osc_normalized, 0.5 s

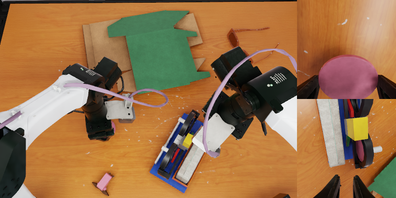R 216 -146 181, 6 26 -96, 60 76 24, 18. L 247 139 51, -13 -5 -99, -97 -20 14, 67. Camera -7 -6 850, 40 2 -92, 0 -100 -2

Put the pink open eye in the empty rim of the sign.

[0.000, 0.000, 0.000, 0.000, 0.000, 0.000, 0.62, -0.002, 0.096, 0.009, 0.030, 0.108, 0.553, -0.34]
